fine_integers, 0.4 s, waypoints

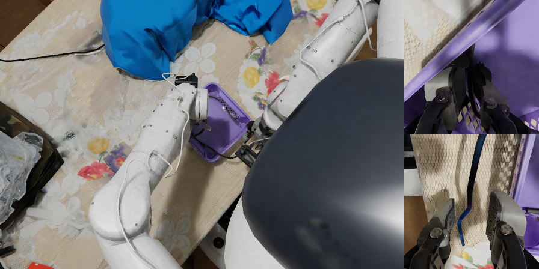R 161 -139 54, 0 35 -94, 100 -4 -1, 33. L 356 -71 16, 2 -3 -100, -77 -64 1, 4. Camera 204 54 962, 10 -12 -99, -76 -65 0
16112,-13879,5406,-20651,-19885,-3554,3279,35639,-7131,1587,28260,-13189,452,408

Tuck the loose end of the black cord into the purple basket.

15783,-13695,4777,-20628,-19924,-3540,0,35638,-7131,1586,28266,-13233,454,0
